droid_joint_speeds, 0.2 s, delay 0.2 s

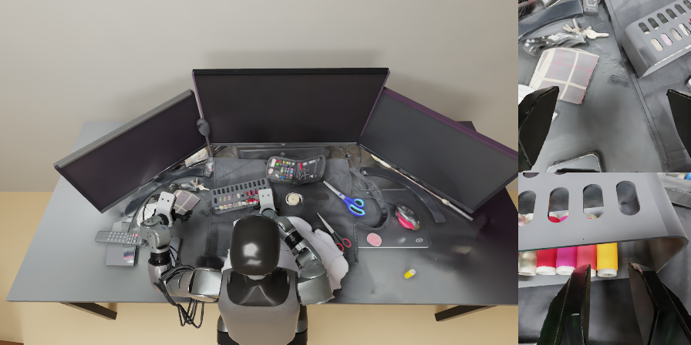R joints -52 -7 30 10 50 42 -41, 383 2 63, 80 15 -58, 18 -98 -1, 25. L joints -21 55 37 -23 -5 83 -67, 282 298 172, 73 -25 -63, -30 -95 4, 82. Camera -188 -16 1130, 55 4 -83, 5 -100 -1

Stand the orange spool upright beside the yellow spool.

[-0.02, 0.02, 0.04, 0.30, -0.10, -0.23, 0.20, 0.71, 0.00, 0.00, 0.00, 0.00, 0.00, 0.00, 0.00, 0.00]
